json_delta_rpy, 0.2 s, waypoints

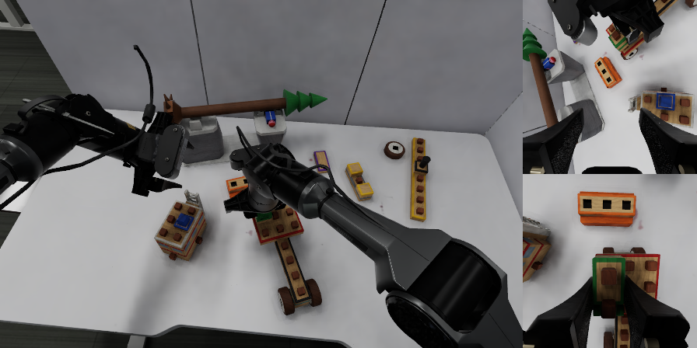R 340 28 110, 24 9 -97, 38 -92 1, 31. L 359 181 207, 34 -40 -85, -89 16 -43, 70. Camera 13 -10 697, 57 6 -82, 11 -99 0

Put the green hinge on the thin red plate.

{"right": {"position": {"x": -1.2, "y": 2.9, "z": 1.1}, "rotation": {"roll": 0.6, "pitch": 0.0, "yaw": 0.4}, "grip": 0.00}, "left": {"position": {"x": -0.1, "y": 0.0, "z": -0.2}}}
